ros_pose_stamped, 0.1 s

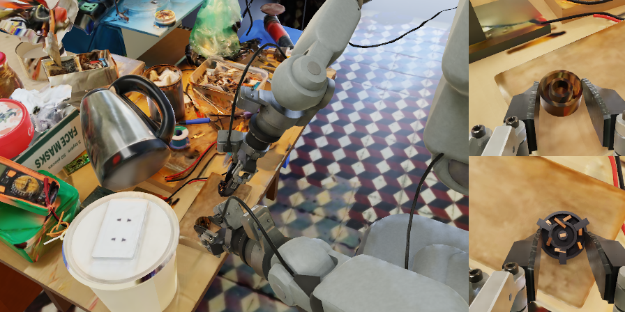R 404 169 49, 36 19 -91, 47 -89 0, 34. L 400 281 42, 78 -31 -54, -37 -93 -1, 31. Camera 115 689 739, 33 -62 -71, -89 -46 0
right_pose: {position: {x: 0.4037, y: 0.1693, z: 0.0489}, orientation: {x: -0.950, y: -0.234, z: -0.202, w: 0.052}}
right_gripper: {position: 0.0343}
left_pose: {position: {x: 0.3999, y: 0.2806, z: 0.0420}, orientation: {x: 0.863, y: -0.168, z: 0.469, w: 0.088}}
left_gripper: {position: 0.0312}

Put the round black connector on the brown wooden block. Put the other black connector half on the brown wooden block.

right_pose: {position: {x: 0.4036, y: 0.1693, z: 0.0488}, orientation: {x: -0.950, y: -0.234, z: -0.202, w: 0.051}}
right_gripper: {position: 0.0576}
left_pose: {position: {x: 0.3999, y: 0.2807, z: 0.0420}, orientation: {x: 0.863, y: -0.168, z: 0.469, w: 0.088}}
left_gripper: {position: 0.0465}
